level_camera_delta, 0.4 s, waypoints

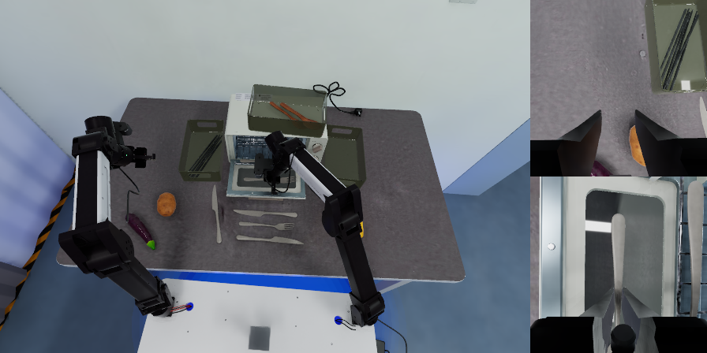R 23 884 529, -33 93 12, 3 -12 99, 8. L -391 735 503, 2 88 47, 100 0 -4, 34. Camera 939, 2 85 52, 100 -2 0

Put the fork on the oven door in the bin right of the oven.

R499459466499500499492 L500500500500500500501
